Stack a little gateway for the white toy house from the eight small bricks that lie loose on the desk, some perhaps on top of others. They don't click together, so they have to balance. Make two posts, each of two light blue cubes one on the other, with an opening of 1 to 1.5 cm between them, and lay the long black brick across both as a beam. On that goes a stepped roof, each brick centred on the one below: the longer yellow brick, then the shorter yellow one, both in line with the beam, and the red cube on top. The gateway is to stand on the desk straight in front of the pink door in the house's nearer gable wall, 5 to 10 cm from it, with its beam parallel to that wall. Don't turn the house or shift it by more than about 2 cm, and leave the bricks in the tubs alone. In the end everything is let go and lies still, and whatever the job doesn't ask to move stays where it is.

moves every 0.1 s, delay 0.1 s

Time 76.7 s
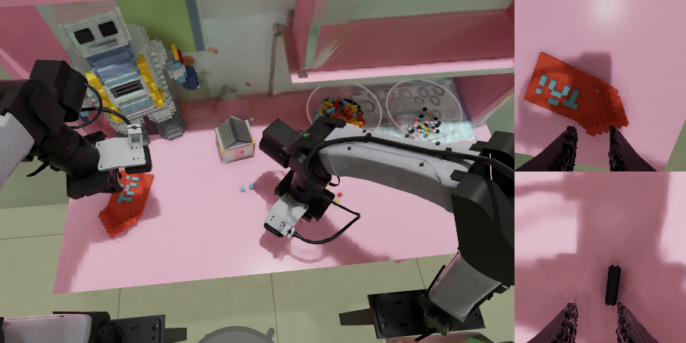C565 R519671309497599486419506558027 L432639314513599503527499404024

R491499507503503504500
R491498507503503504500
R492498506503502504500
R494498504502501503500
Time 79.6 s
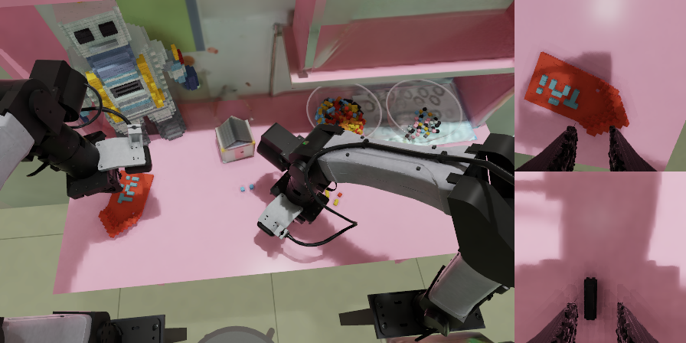C565 R515673311491599491423499563028 L432639314513599503527499404024

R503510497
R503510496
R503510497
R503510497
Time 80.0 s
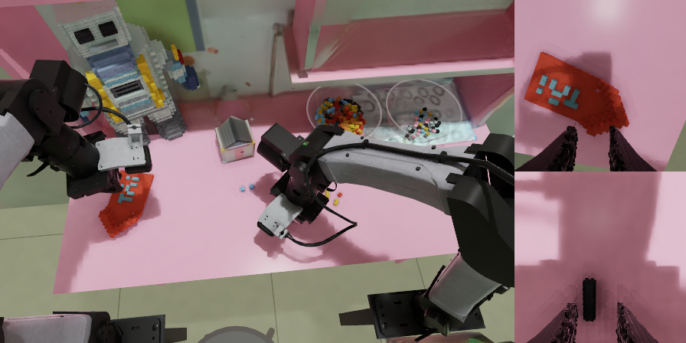C565 R515673311491599491423499563028 L432639314513599503527499404024

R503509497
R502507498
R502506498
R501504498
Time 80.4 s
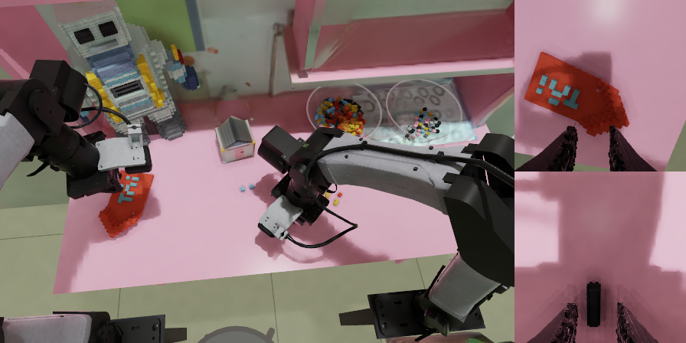C565 R516675310492599490423500564028 L432639314513599503527499404024

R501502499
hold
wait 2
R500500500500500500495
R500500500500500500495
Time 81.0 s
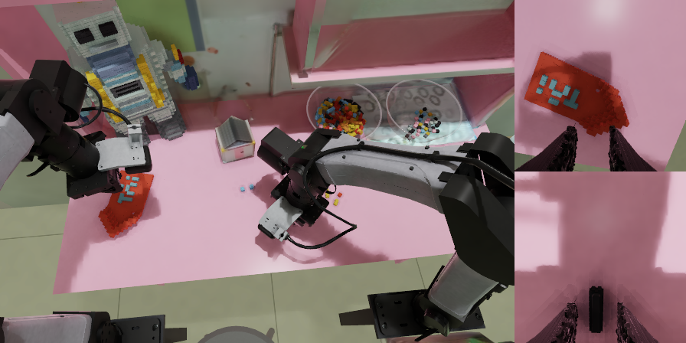C565 R516676310492599490423501564027 L432639314513599503527499404024

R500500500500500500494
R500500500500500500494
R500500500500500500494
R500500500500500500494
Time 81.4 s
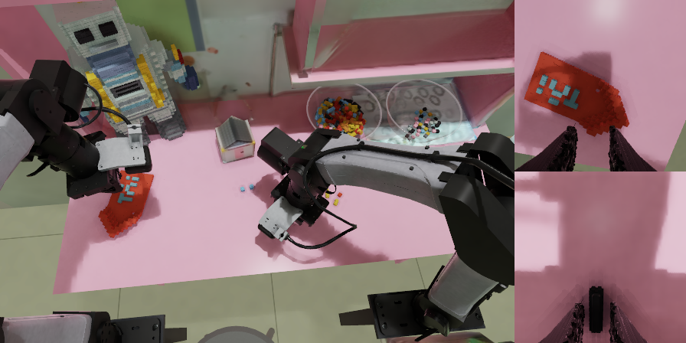C565 R516676310492599490423501564018 L432639314513599503527499404024

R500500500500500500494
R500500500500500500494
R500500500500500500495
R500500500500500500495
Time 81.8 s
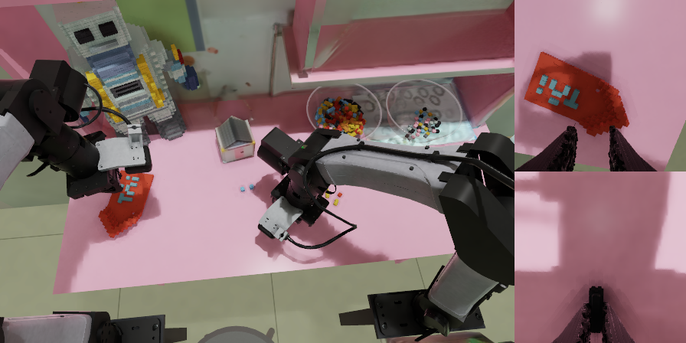C565 R516676310492599490423501564009 L432639314513599503527499404024

R500500500500500500495
R500500500500500500495
R500500500500500500495
R500500500500500500495
R500500500500500500507
hold
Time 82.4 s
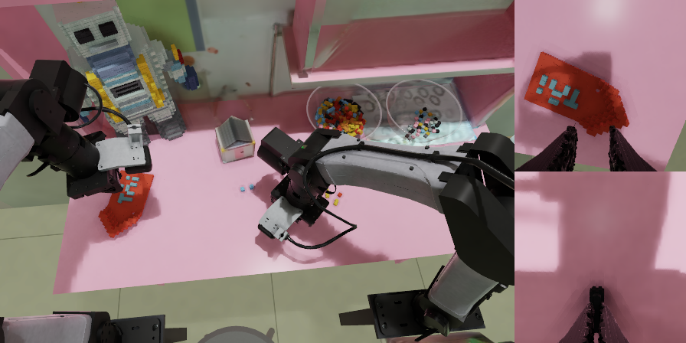C565 R516676310492599490423501564006 L432639314513599503527499404024

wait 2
R500492500
R500484500
R497476503500505500500
R493468506500510500500
R482465515501517500500
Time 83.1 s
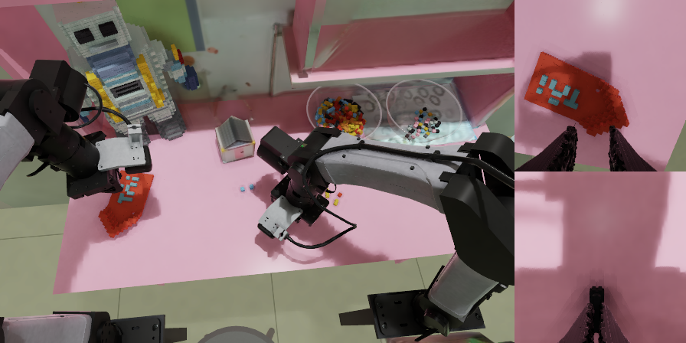C565 R515674310493599489424501565006 L432639314513599503527499404024

R476466520500522500500
R483476514499518499500
R483488514497518497500
R483494514496517496500
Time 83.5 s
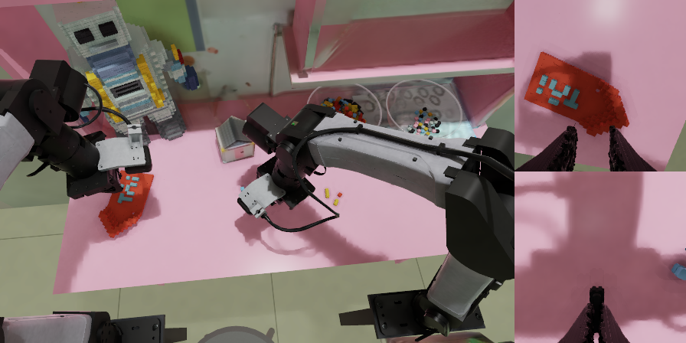C565 R507666317487599494437497577006 L432639314513599503527499404024

R477493519498517497500
R484492513499513498500
R489494510499513498500
R491496509499513497500
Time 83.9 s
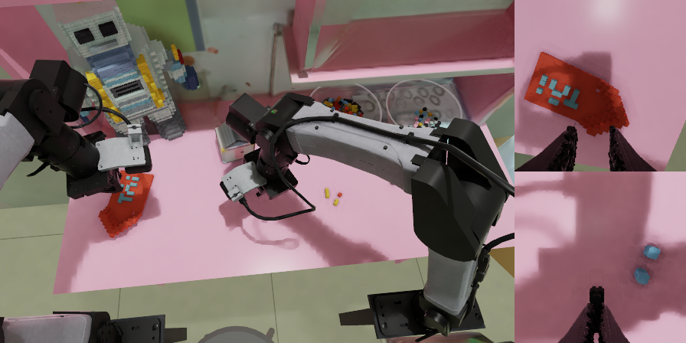C565 R500666322487599493449499586006 L432639314513599503527499404024

R489498511500513497500
R490498510500511498500
R493497509500510498500
R497495508501507498500
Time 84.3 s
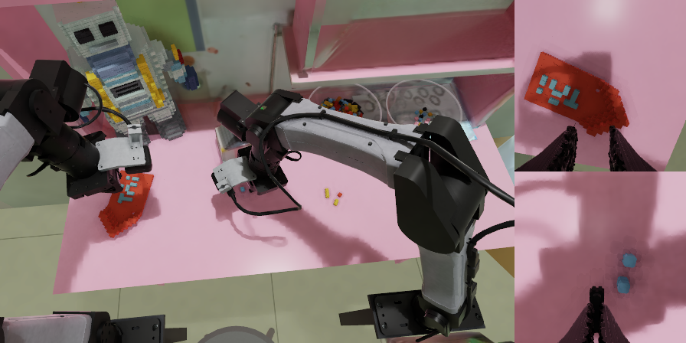C565 R496667324487599493459501591006 L432639314513599503527499404024

R498497507501507498500
R498498506501507498500
R497501507501508498500
R496501508502508498500
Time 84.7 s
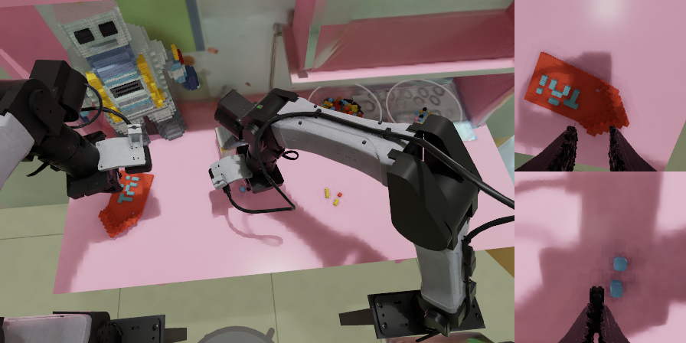C565 R495668325487599493465502594006 L432639314513599503527499404024

R496499508502506499500
R496496508503504499500
R496494509504502500500
R496494508504501500500
